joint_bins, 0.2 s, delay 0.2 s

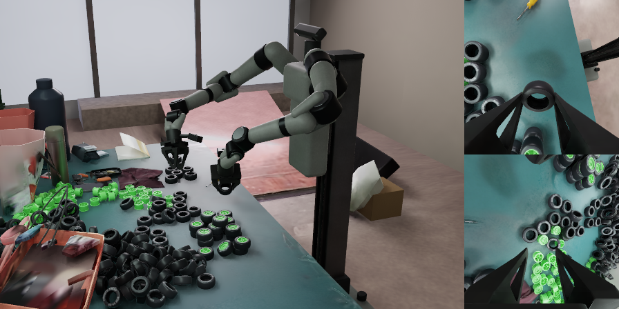R joints -40 42 -44 -94 -19 -21 -65, 488 -56 125, 4 49 -87, 65 65 40, 49. L joints -53 58 -73 -112 10 18 -53, 352 90 80, -13 -43 -89, -97 23 3, 49. Camera 907 1704 827, -32 -88 -34, -94 34 0

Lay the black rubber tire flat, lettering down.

117 105 127 154 110 134 107 140 120 115 114 129 106 147 125 122
